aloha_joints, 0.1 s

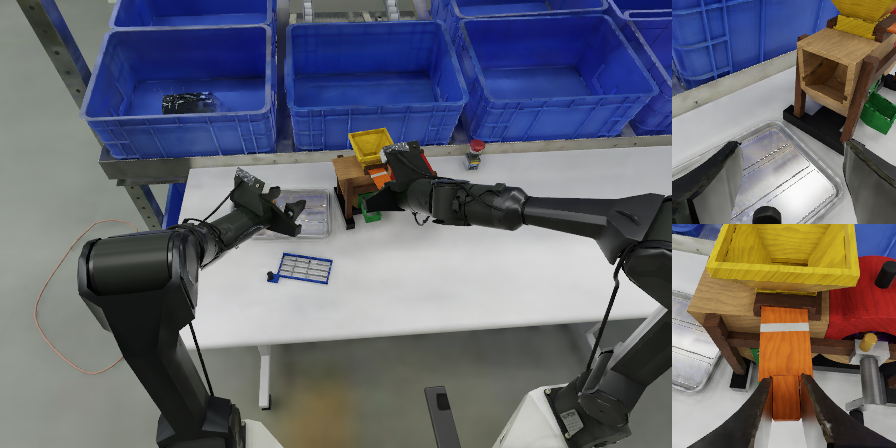R joints 41 98 -65 -60 25 76, 398 -40 156, 75 19 -64, 25 -97 0, 15. L joints 0 102 -42 59 -48 -32, 419 163 132, 71 -62 -34, -66 -75 0, 59. Camera -137 126 733, 62 -7 -78, -11 -99 0
[0.001, 1.787, -0.734, 1.036, -0.845, -0.560, 0.59, 0.712, 1.704, -1.128, -1.049, 0.432, 1.333, 0.15]

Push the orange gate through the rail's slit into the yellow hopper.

[0.001, 1.787, -0.734, 1.036, -0.845, -0.560, 0.60, 0.736, 1.728, -1.161, -1.056, 0.494, 1.384, 0.00]
